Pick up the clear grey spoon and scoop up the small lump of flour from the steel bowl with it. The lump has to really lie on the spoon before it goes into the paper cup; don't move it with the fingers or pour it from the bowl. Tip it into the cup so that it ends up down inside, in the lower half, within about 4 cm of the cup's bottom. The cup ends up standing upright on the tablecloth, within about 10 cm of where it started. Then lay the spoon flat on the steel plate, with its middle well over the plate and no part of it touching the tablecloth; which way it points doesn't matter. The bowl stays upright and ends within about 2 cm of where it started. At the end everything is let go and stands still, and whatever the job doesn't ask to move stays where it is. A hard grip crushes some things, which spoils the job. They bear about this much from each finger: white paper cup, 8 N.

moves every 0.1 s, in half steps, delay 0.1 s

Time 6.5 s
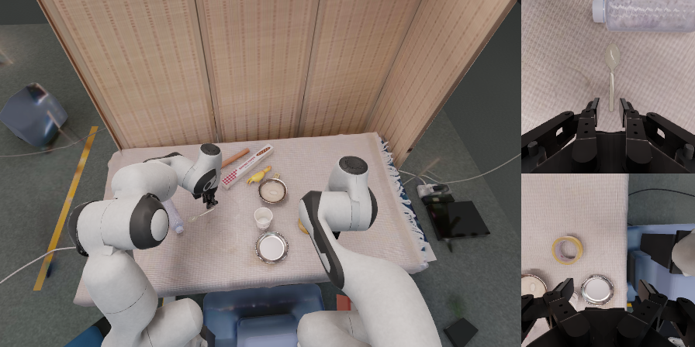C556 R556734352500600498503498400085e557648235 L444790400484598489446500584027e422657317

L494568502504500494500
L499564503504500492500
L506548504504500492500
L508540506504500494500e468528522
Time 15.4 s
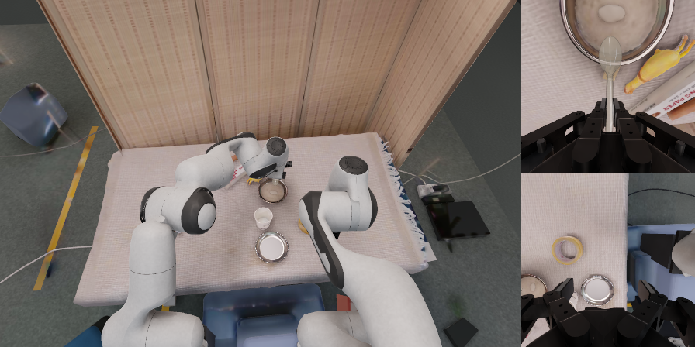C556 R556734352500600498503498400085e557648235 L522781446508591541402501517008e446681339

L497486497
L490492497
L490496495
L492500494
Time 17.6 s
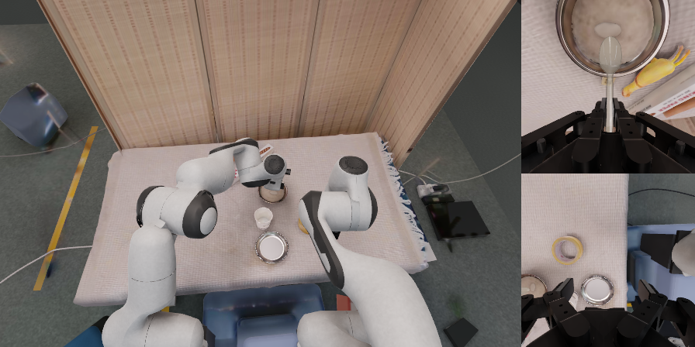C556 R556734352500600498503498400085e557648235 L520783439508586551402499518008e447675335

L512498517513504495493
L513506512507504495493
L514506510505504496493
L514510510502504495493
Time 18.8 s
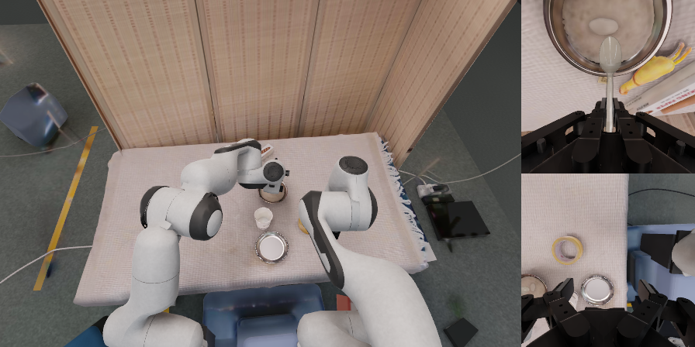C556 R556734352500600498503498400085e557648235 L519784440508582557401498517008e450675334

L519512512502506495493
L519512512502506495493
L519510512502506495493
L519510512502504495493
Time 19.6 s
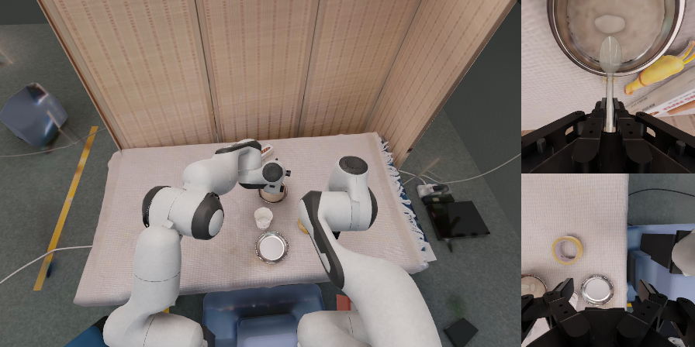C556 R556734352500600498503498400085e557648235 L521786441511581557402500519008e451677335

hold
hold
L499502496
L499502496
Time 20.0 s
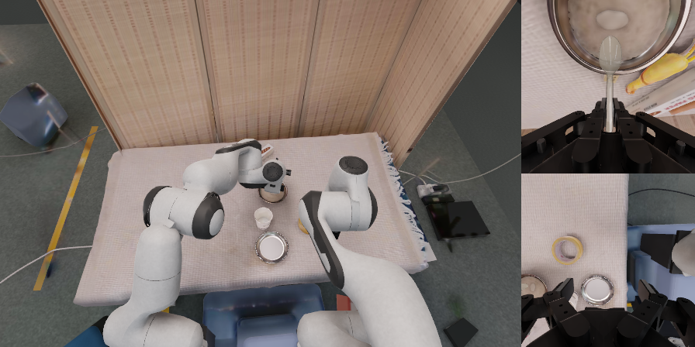C556 R556734352500600498503498400085e557648235 L522786442511581557402500519008e451678336

L497502497
L497502497
L497502497
L497502497
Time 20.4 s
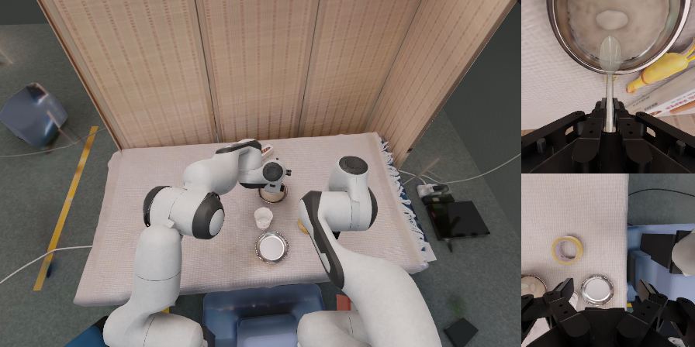C556 R556734352500600498503498400085e557648235 L522786442512581557402500520008e451678336

L497502497
L497502497
L496504495
L495504493
L494506489
L493506486
L491506482
L491506480
L491506475
L490506472
L489506468
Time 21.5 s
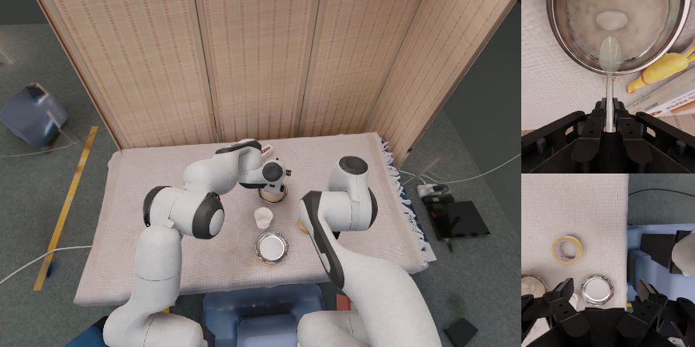C556 R556734352500600498503498400085e557648235 L522786442512581557402500520008e451678336

L488506466
L489498468
L489492470
L490486472
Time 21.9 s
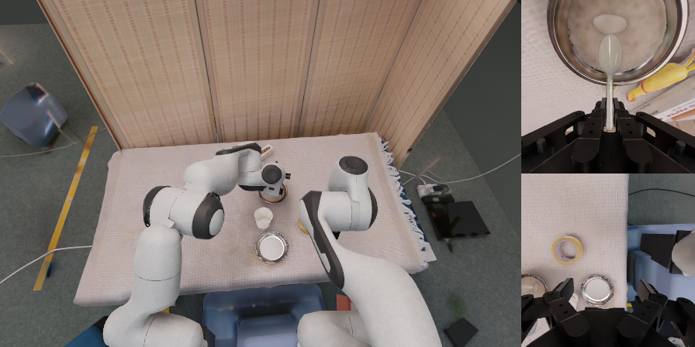C556 R556734352500600498503498400085e557648235 L521789439512582556402500521008e451678336

L491484474
L489482474504496499493
L489480474504496499493
L489480474504496499493
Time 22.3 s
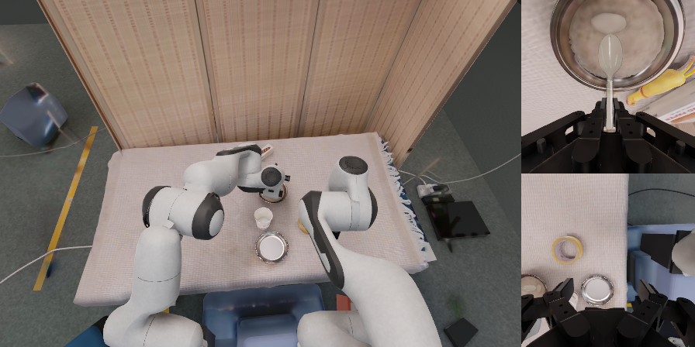C556 R556734352500600498503498400085e557648235 L521790437512582555402500521008e451676335

L491480474504496501493
L491478475504496501493
L491478475504496499493
L491478475504496499493
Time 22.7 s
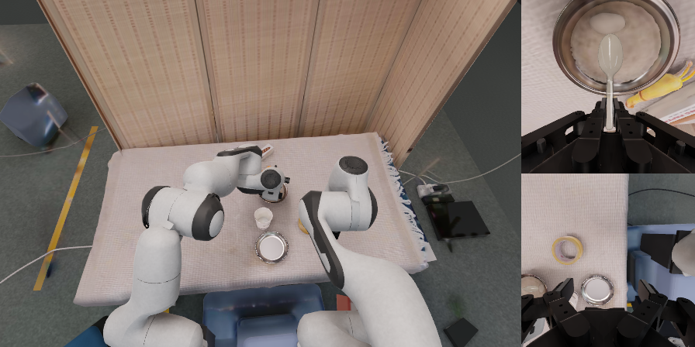C556 R556734352500600498503498400085e557648235 L520790435512582555402500521008e451675334

L489478476504496499493
L489478476504496499493
L491478475506496498493
L491474480506496498493
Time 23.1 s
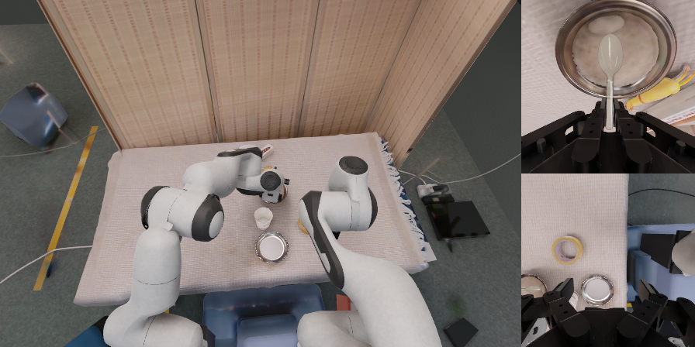C556 R556734352500600498503498400085e557648235 L520790433512582555402500521008e451674333

L492470484504496499493
L494466489
L494464496
L494464496
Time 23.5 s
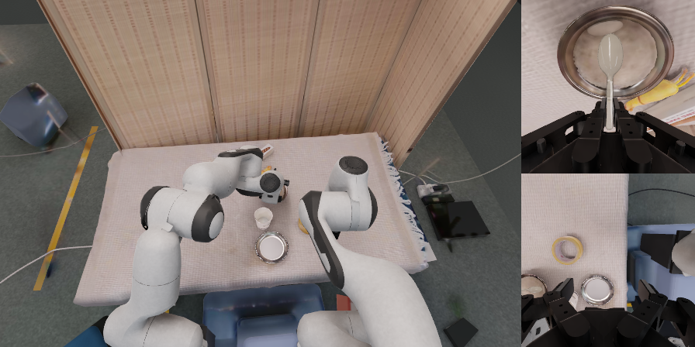C556 R556734352500600498503498400085e557648235 L520790431512582556402500521008e452673332

L494468496
L494472494
L494474494
L494476494
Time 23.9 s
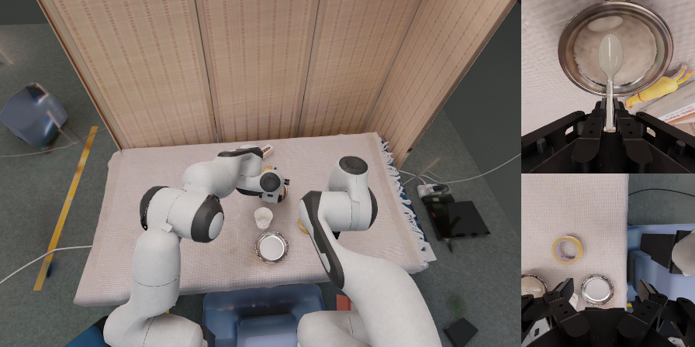C556 R556734352500600498503498400085e557648235 L520789432512582556402500521008e452673332

L494476494
L495478493
L495482493
L496490495
L497498497
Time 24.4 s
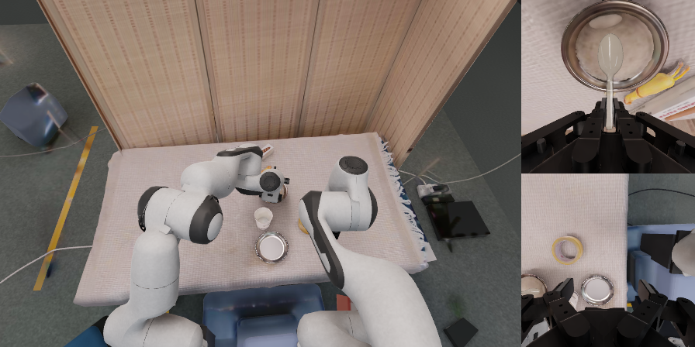C556 R556734352500600498503498400085e557648235 L519785431512581557402500520008e451671330

L497504499
L499506503
L501504504
L501504504
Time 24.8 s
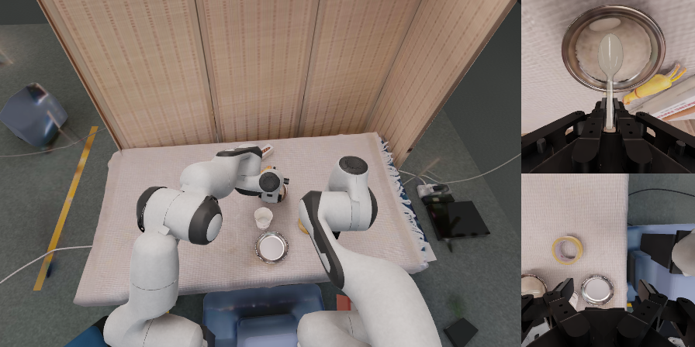C556 R556734352500600498503498400085e557648235 L519785430512581557402500519008e451670330

L503502503
L503502503
L503502503
L503502503
L503502503
L502500499506496500493
L501496496510492499493
L497490499516488498493
L496482501521484499493
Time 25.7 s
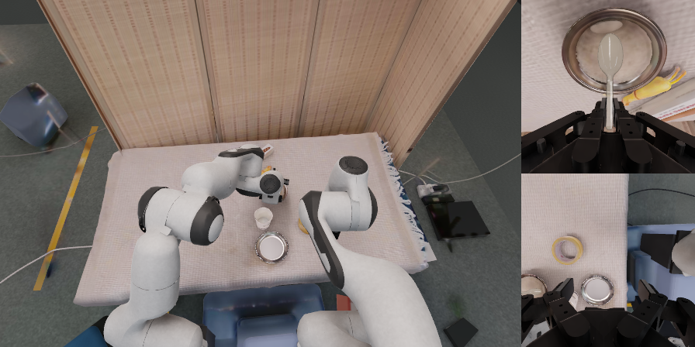C556 R556734352500600498503498400085e557648235 L519786430511581558401501516008e452670329

L493476505525482500493
L491476505528482501493
L490480501528482501493
L487486498527482499493
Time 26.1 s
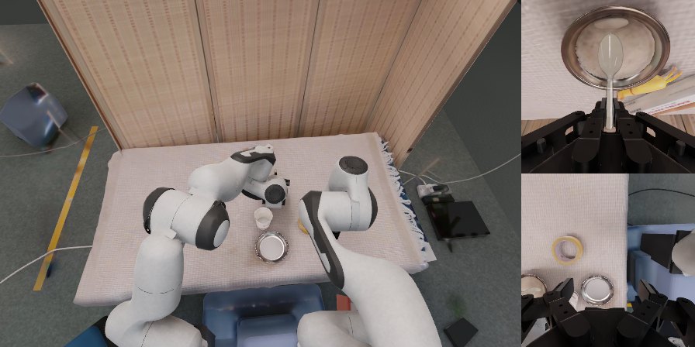C556 R556734352500600498503498400085e557648235 L518785430505575566400500508008e456669327

L485492495522484501493
L483494493517488500493
L485498493513494500493
L485500495509498501493
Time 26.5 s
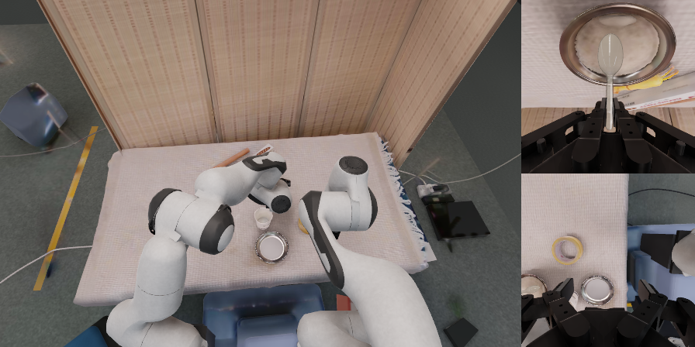C556 R556734352500600498503498400085e557648235 L518785430499567575400500498008e459669325

L487502494
L490504495
L492504496
L494504496
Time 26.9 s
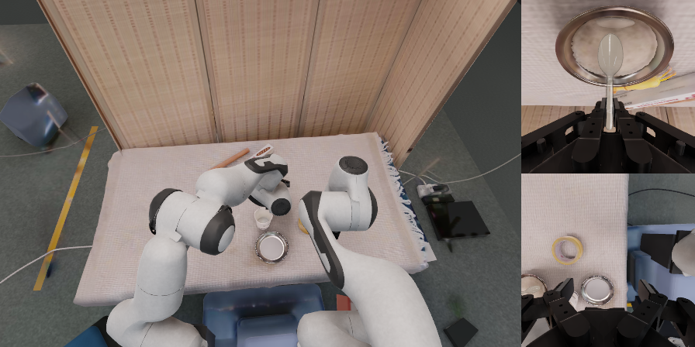C556 R556734352500600498503498400085e557648235 L517786430497565576400500496008e459669325

L494504496
L495504498
L497504497
L497504497
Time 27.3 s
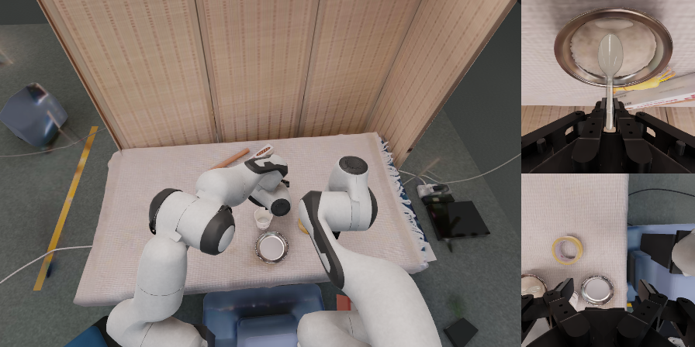C556 R556734352500600498503498400085e557648235 L516786430497565576400500496008e459669325

L497504497
L497504497
L495504498
L494504496
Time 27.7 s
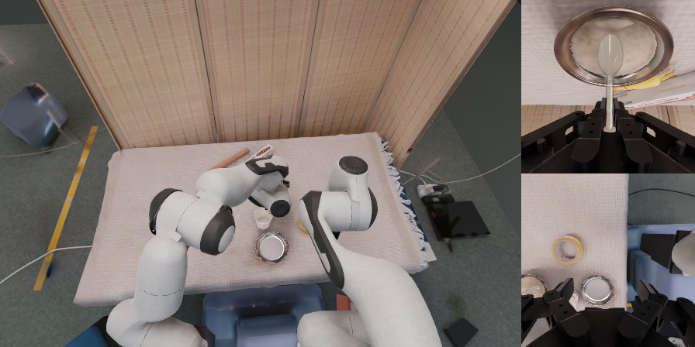C556 R556734352500600498503498400085e557648235 L517786430498564577400500497008e460669325

L494504496
L494504496
L495504498
L497504497
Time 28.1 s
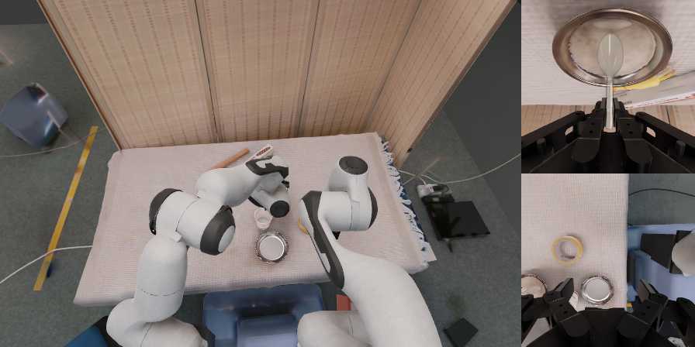C556 R556734352500600498503498400085e557648235 L516786430498564577400500497008e460669325

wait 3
L503500497
L502502495
L504502492
L504502492
L503502490
L504500492
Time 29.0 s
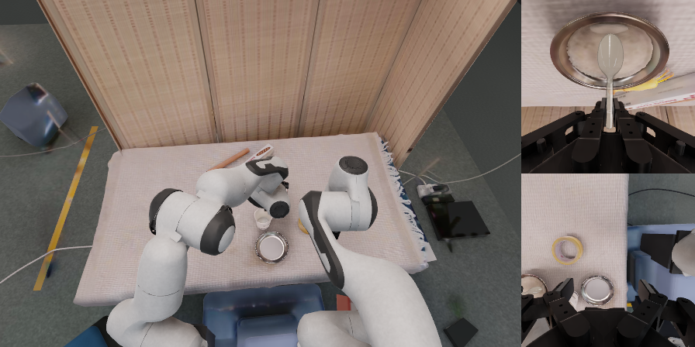C556 R556734352500600498503498400085e557648235 L516787429498564577400499498008e460669325

L504498494
L504498494
L504498492
L504498492
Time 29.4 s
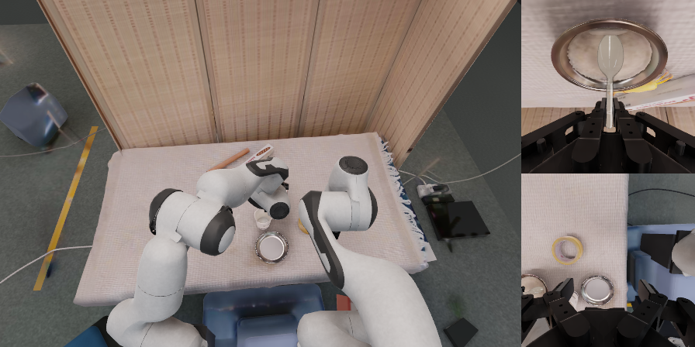C556 R556734352500600498503498400085e557648235 L516787428498564577400499498008e460668325

L504498492
L504498492
L504498494
L504498494
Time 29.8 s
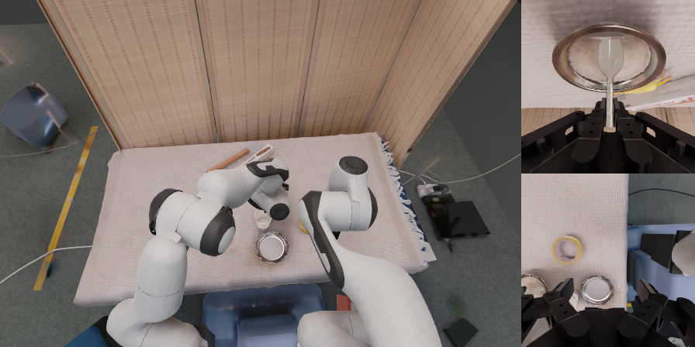C556 R556734352500600498503498400085e557648235 L516787427498564577400499498008e460668325

L504498494
L506498494
L506498494
L506498494
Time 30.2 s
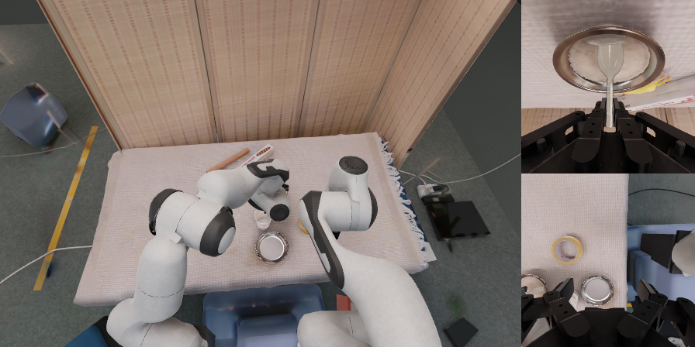C556 R556734352500600498503498400085e557648235 L516787427498564577400499498008e460668324

L504498494
L505498496
L505498496
L506498498
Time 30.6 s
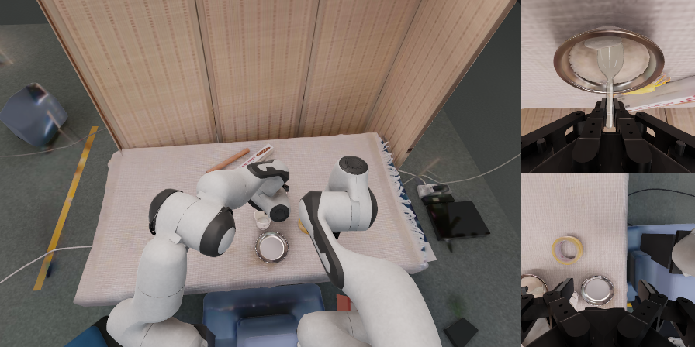C556 R556734352500600498503498400085e557648235 L516787426497564577400499497008e460668324

L506498498
L506498498
L506498498
L504498499
L504498501
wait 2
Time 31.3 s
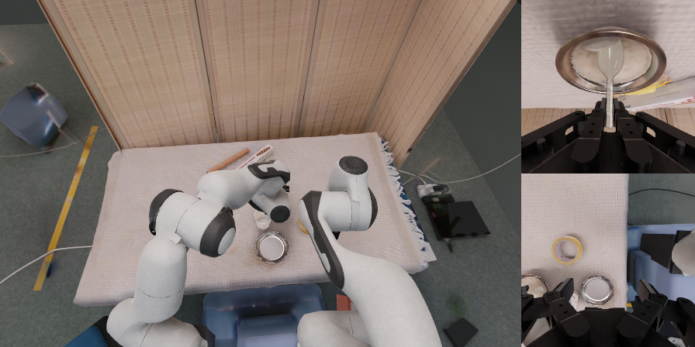C556 R556734352500600498503498400085e557648235 L516787426498564577400499498008e460668324

L499498503
L499498504
L499498504
L499498504
L498498505
L498500507
L498500511
L498502513
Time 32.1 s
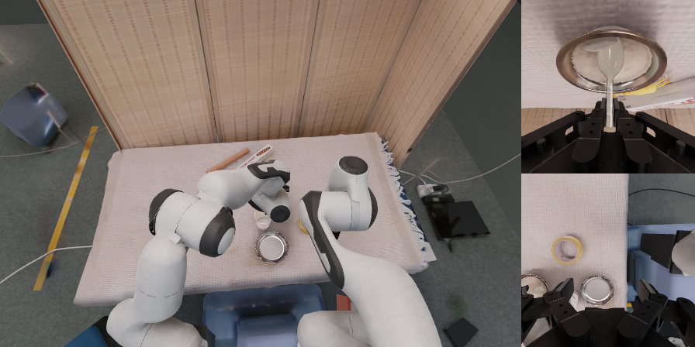C556 R556734352500600498503498400085e557648235 L516787426498564577400500497008e460668324

L500500517500498500493
L500498519
L501498521500490500493
L500498519500484500493
